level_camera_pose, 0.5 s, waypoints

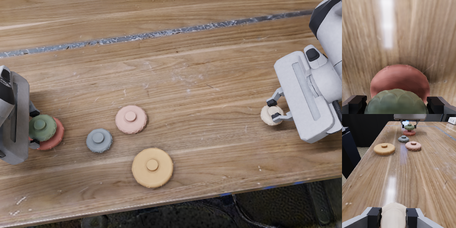R 232 718 403, -73 67 -13, -17 1 99, 26. L -312 752 373, 37 93 5, -17 2 99, 66. Camera 797, 0 88 48, 100 0 0
R558680351427567487483501599026 L422688343537593505483502599066

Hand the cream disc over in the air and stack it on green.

R558680351427567487483501599021 L422692344537593505483501599060
